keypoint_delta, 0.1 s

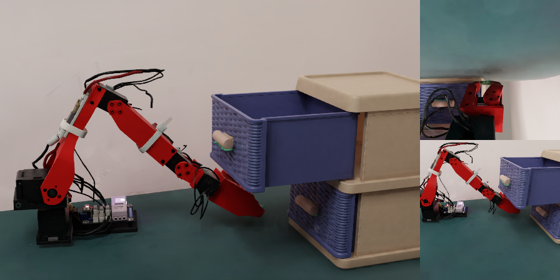R 47 266 672, 80 56 21, -25 -2 97, 17. Camera 287, 0 27 96, 100 0 0

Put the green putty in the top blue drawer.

R501495499496500516504501484
